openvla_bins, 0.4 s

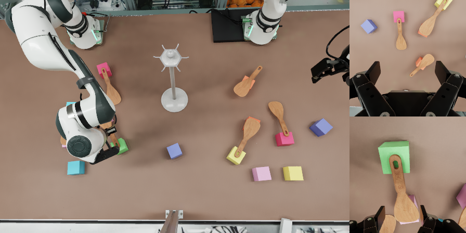R -325 77 970, -12 -3 99, -91 41 -9, 61. L 468 -112 636, 7 32 95, -100 4 6, 88. Camera 1079, -3 -31 -95

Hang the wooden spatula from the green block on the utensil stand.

138 136 144 127 125 119 172 128 128 128 128 128 128 253
